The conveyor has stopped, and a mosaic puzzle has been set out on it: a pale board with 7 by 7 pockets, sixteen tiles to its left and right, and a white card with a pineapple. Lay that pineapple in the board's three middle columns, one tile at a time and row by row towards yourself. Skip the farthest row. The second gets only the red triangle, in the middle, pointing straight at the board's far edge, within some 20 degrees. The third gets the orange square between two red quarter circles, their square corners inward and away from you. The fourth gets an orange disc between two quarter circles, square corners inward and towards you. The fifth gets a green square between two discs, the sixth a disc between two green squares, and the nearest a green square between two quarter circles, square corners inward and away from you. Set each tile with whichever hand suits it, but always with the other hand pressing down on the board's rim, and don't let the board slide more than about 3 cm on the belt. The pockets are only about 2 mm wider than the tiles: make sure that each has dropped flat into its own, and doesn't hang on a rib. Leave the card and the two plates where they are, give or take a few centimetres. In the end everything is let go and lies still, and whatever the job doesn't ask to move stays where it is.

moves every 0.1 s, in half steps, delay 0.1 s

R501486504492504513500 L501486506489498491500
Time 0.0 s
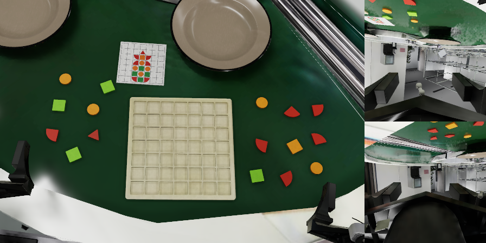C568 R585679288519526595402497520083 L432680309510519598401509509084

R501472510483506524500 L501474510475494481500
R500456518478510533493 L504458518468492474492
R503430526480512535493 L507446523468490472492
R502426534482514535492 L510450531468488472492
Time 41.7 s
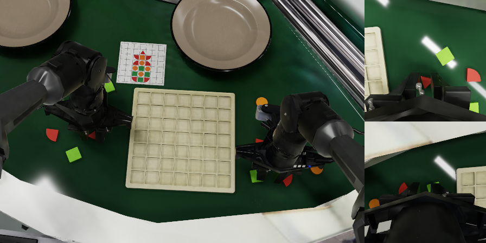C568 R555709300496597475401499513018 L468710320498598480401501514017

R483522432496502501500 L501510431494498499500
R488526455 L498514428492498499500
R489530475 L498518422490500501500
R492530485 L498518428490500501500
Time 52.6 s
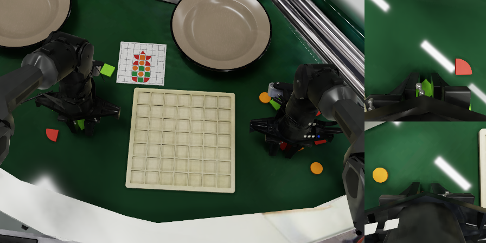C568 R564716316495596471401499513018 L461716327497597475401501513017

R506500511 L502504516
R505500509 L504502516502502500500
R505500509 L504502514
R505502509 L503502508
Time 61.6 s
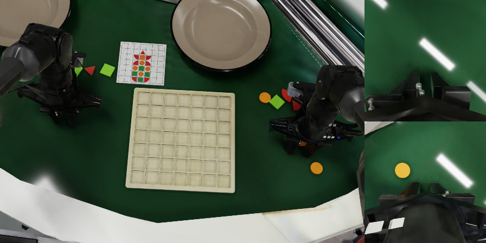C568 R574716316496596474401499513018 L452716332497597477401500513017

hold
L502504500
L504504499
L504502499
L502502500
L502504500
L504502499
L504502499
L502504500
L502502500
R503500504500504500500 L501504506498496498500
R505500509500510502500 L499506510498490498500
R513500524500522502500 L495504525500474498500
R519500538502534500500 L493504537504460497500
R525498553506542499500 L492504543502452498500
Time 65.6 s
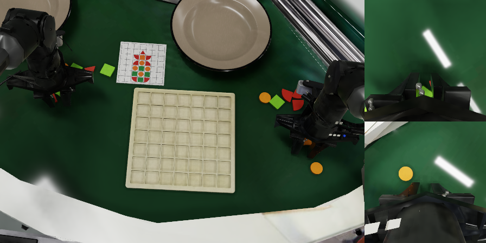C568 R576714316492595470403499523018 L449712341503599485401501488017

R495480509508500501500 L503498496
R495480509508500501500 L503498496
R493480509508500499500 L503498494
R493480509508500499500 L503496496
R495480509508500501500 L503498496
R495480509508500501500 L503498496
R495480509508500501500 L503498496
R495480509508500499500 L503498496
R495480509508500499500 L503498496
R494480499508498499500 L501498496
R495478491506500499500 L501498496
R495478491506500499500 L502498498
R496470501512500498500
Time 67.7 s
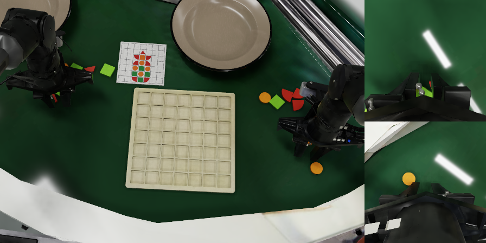C568 R576710313492596473403499523018 L449712341503599484401501488017

R495484511508500501500
R495484511508500499500
R495484511508500499500
R495484511508500501500
R495484511508500501500
R495484511508500501500
R495484511508500501500
R495484511508500501500
R493484511508500499500
R493484511508500499500 L498500502502500500500
R495484511508500501500 L497498504
R497484510508500501500 L497500504
R495484511508500501500 L497500504
R493484511508500501500 L497500504
R493484511508500499500 L496502503
R493484511508500499500 L497500504
R495484511508500501500 L497500504
R497484510508500501500 L497500504
R495484511508500501500 L497502504
R493484511508500501500 L497502504
R493484511508500501500 L498500502
R495484511508500499500
R495484511508500499500
R495484511508500501500 L499500504
R495484511508500501500 L496500503
R496484513508500501500 L498500502
R498482518510500501500
R501482522510502501500
R499482522510502501500
R499482520508500501500
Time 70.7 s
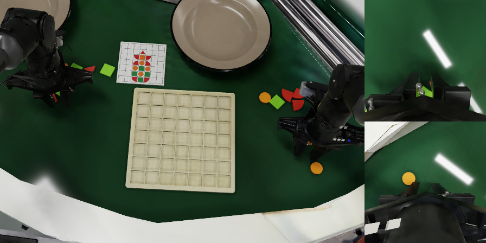C568 R576709313492596474403499523018 L449712341503599484401501489017

R500484516508500501500
R500486514508502501500
R500486514508502501500
R500484514506502501500
R500486514506502501500
R500484512506502501500
R500484512508502501500
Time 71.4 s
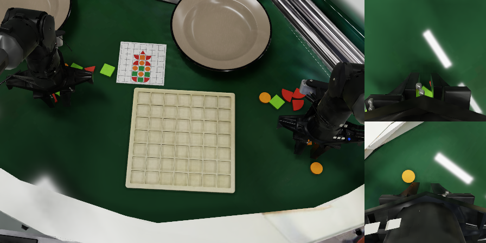C568 R576709314492596474403498523018 L449712341503599484401501489017

R500484512508500501500
R500484512508500501500
R500484512508502499500
R500484512508502499500
R500484512508502501500
R495494511508494499500 L501496496502510502500
R493502509510488499500 L503490492502518500500
R491506509512484498500 L501488490502522500500
R491506509512484498500 L502492486502524502500
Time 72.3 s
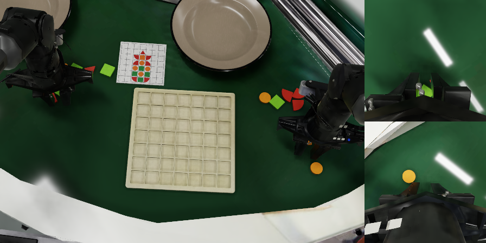C568 R576710314493596474402499520018 L449710341503599486400502492017

R493500511510488499500 L502502484498524502500
R496494513510494499500 L502510482494526503500
R498490512508496499500 L502516484492528503500
R498490512508498501500 L502516484493526505500
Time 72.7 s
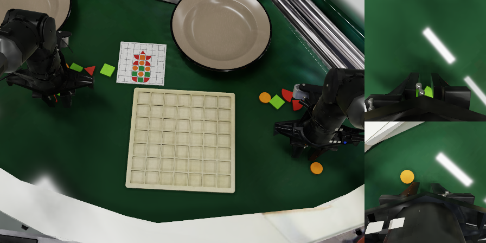C568 R575712313495597475401499514018 L450709340503599486400503503017

R498490512508498501500 L500514484493518505500
R496490513508498501500 L496514486493510505500
R496490513508498501500 L496514486492506503500
R496490513508500499500 L496512488492506503500
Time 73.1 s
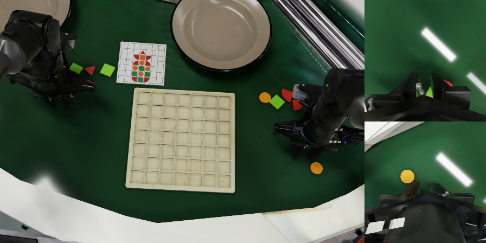C568 R575712313495597475401499514018 L451710339501599486401503511017

R496490513508500499500 L496512488492506503500
R496490513508500501500 L494512489492504503500
R498490512508500501500 L494512489495504505500
R496490513508500499500 L494512489495504505500
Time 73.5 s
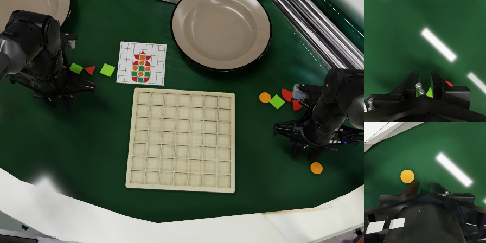C568 R575712313495597475401499513018 L451710339501599486401503512017

R496490513508500499500 L494512489494504503500
R496490513508500501500 L497510490494504503500
R498490512508500501500 L497510490494504503500
R496490513508500499500 L495510491494504503500
R496490513508500499500 L495510491494504503500
R496490513508500501500 L497510490494504503500
R498490512508500501500 L497510490494504503500
R496490513508500499500 L495510491494504503500
R496490513508500499500 L495510491494504503500
R496490513508500501500 L497510490494504503500
R498490512508500501500 L497510490494502503500
R496500515504500499500 L495520493493502505500
R496506515502500500500 L495526493491502505500
R496510517500500500500 L495530495491502505500
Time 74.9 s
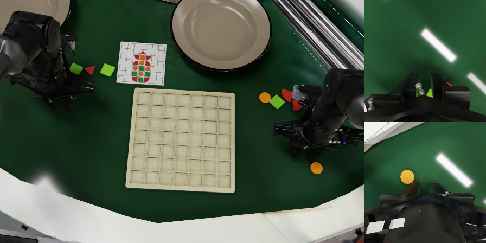C568 R575713313495596474401499513018 L450711339501599485401503512017

R497506521502500500500 L497528496493502505500
R497498521 L498522498495502505500
R497494523 L499518504
R497496527506500499500 L501518510
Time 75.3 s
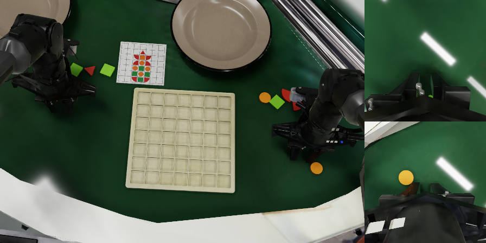C568 R575716313495595470401499513018 L450714338500598482401502512017

R498498531506500499500 L502516512
R498498529508500501500 L499514508
R497498527510500501500 L498510502
R497498527512500498500 L498508498
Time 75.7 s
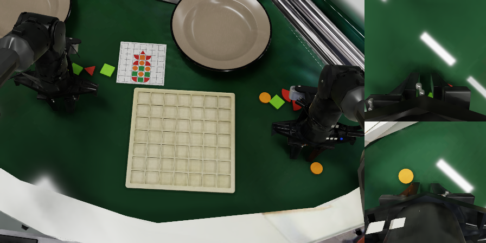C568 R575716314495595468401499513018 L450715340500598482401502512017

R497498525512500498500 L498508498
R497498525512502498500 L498508498
R497498527512502498500 L498508498
R497498527512502498500 L498508498
R497498525512500500500 L498508498
R497498527512500500500 L500506498
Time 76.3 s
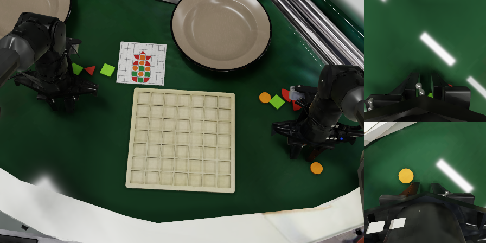C568 R575716314495595468401499513018 L450716340499598481401501512017

R497498527512500498500
R497498525512500498500
R497498525512502498500
R497498527512502498500
R500498530512506498500 L499504504498496500500
R503498536512510498500 L497504510498490500500
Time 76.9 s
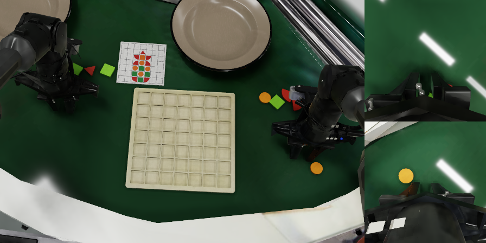C568 R575716314495595468401499513018 L450716340498598481401501513017

R509498549512522498500 L494504517500482500500
R516498560512532500500 L490504519502476500500
R521496566514540498500 L489504522502472498500
R523496568518544498500 L487504526504470497500
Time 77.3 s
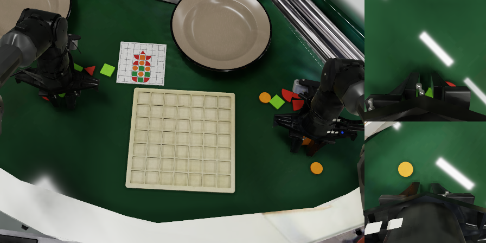C568 R576716318493595469402499521018 L450716343499598482400500506017

R523496566520538495500 L488504528504470497500
R525496567520532495500 L490504528504470497500
R525496569522522495500 L490504528506470497500
R528494571522514495500 L490504528506470499500
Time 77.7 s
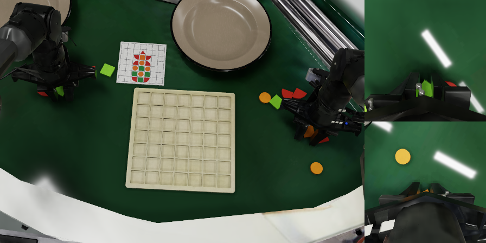C568 R579716325489596474407500537018 L449716347502599484400500491017

R528494571522510495500 L489502538508474499500
R528494571521506493500 L486502548510478499500
R530492571521506493500 L483502555510486499500
R530492571523506493500 L481500557510492501500
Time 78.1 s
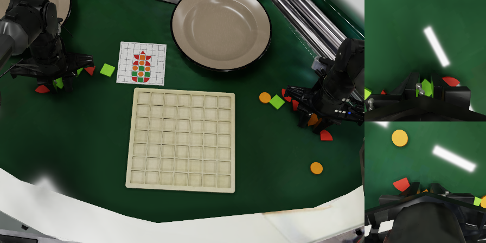C568 R582716332490597478408499540018 L448716352503599487402501479017

R532490570523506493500 L481498555510496501500
R531490568523504491500 L481498553510496503500
R528490557519504493500 L483498537508498501500
R522490545517504494500 L485500524506498501500
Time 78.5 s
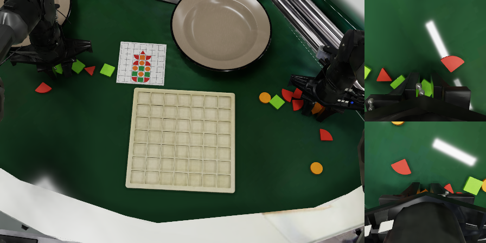C568 R585716339492598483408499540018 L447716361504600492403502477017

R514480530516504496500 L489488508
R500500500500500500500 L500500500500500500500
R500500500 L500500500
hold
L496498501
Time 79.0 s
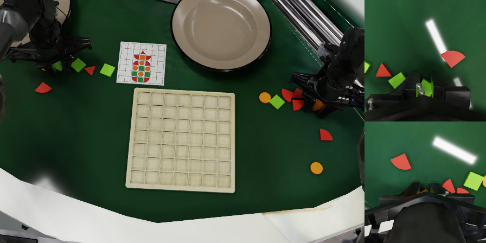C568 R585716340492598484408499540018 L447717362503600493403502477017

R500490502504500499500 L496490501502500500500
R500482502 L496482501504500499500
R500476502506500499500 L496478501506500499500
R502472500508500499500 L496472501506500499500
R502470500508500499500 L496470501508500499500
R500466500508500499500 L496468503508500499500
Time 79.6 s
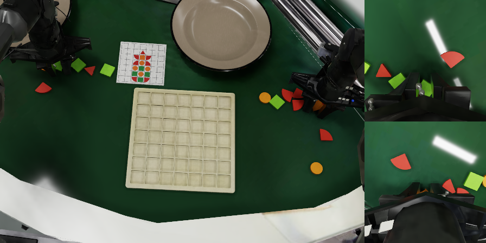C568 R585716340492598485408499540018 L447716362503600493403502477017

R500466502506500499500 L496472503506500499500
R501466504508500499500 L496478503506500499500
R501466506508500499500 L496480503
R501466506508500499500 L496480503
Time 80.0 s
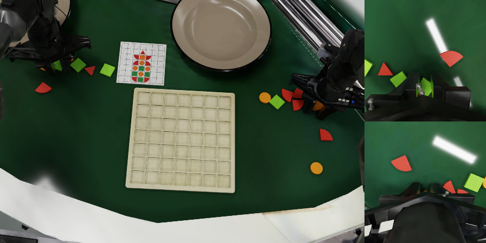C568 R585716339492598484408499540018 L447715362504600494403502477017

R501466506508500499500 L496480503
R503468506508500499500 L496480503
R501466506508500499500 L496480503
R501470506506500499500 L496484503
R501474506 L498492500
R501474506
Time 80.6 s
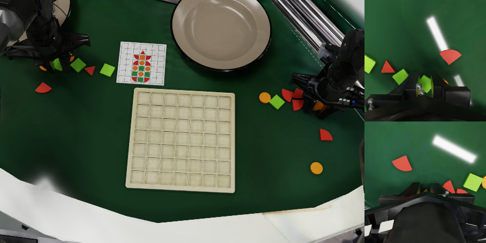C568 R585715339492599485408499540018 L447712362504600496403503477017

R501474506
R501474506
R501474506
R501478504
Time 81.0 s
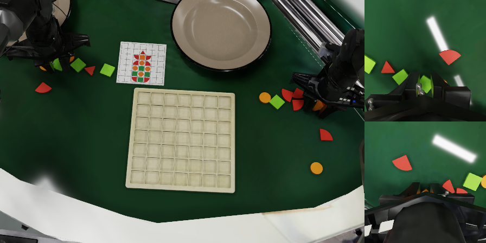C568 R585714339492599486408499540018 L447712362504600496403503477017

R500486502
R500494500
hold
hold
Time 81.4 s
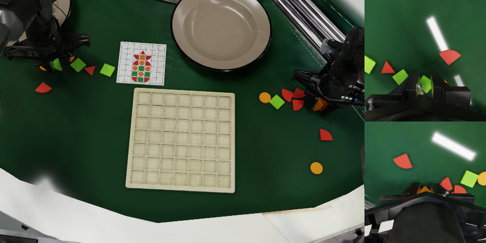C568 R585712340493599488408498540018 L447712362504600496403503477017

hold
L502500502
L502502502
L502500502
hold
hold
hold
hold
R500498498
R500498498500500500500
R500496500
hold
hold
hold
hold
R499500496
R499498496
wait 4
R499500496
R499500496
R499500496
R499500496
R496492486500484498500 L500492488500514500500
R495484474502468498500 L499482476502528502500
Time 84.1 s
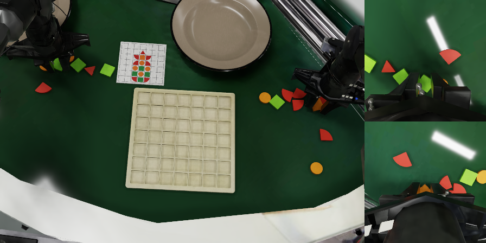C568 R586711341493599489408498539018 L447712362504600496403503477017

R492496467500456498500 L498480468500540502500
R488512469496452499500 L499480466501542504500
R489518481498466498500 L503488473500532502500
R491516495500480498500 L503498475498530502500
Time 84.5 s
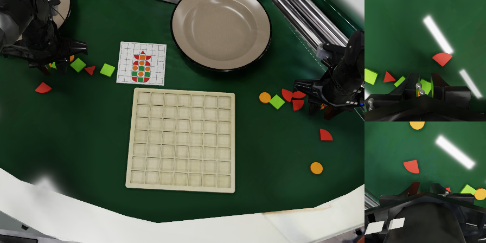C568 R586710335496599486402498520018 L446709358502600496400502494017

R492510503504490499500 L503504475496528503500
R495508507504494499500 L503506475494528503500
R495510509 L503504479496524503500
R495510509 L502508486496516501500
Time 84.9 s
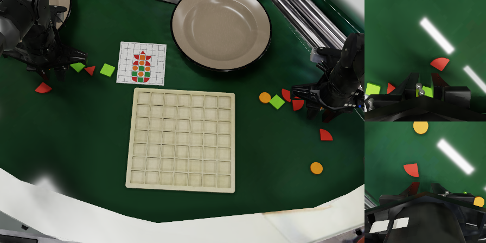C568 R585710334496599485401499514018 L445709355501600494400502508017

R495510509 L503514490496508501500
R495510509 L503518492494504501500
R495510509 L503516492494504501500
R495510509 L503514492496504501500
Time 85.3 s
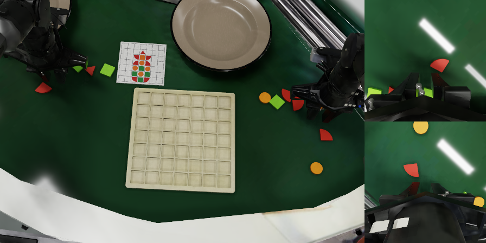C568 R585710334496599485401499514018 L445710354501600493401501512017

R497510508 L503510494
R499510508 L503510494
R499508510 L503510492
R499508510 L503508492
